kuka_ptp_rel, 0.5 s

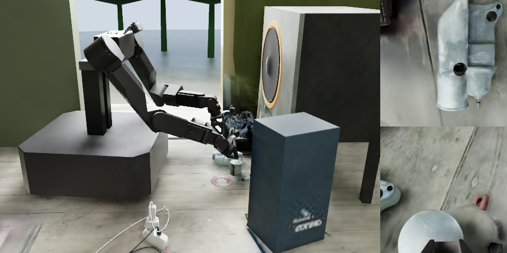R joints -35 -9 29 -31 -7 6 19, 570 42 106, 62 37 -69, 53 -85 2, 16. L joints 23 -20 -28 78 27 21 -71, 488 230 180, 33 0 -95, -1 -100 0, 99. Camera 524 -1703 899, -10 93 -34, 99 11 0

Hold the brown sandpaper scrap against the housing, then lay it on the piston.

R: PTP_REL {A1 -3.16, A2 -1.87, A3 0.08, A4 9.16, A5 0.02, A6 0.32, A7 -5.59}
R: GRIP(14.1)
L: PTP_REL {A1 -0.07, A2 0.05, A3 0.05, A4 -0.04, A5 -0.04, A6 -0.04, A7 0.04}
L: GRIP(100.0)
